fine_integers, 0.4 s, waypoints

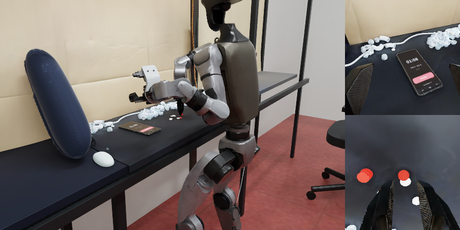R 231 -20 29, -2 0 -100, -59 81 1, 23. L 162 280 170, 89 -35 -29, -36 -93 2, 82. Camera -557 996 404, 61 -74 -29, -77 -63 -1
23125,-1971,2902,9641,-29750,-131,2301,16185,27966,17019,23114,-4155,17076,8220

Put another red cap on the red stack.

23138,-2091,1189,10990,-29440,93,2437,16182,27965,17030,23117,-4163,17079,8220
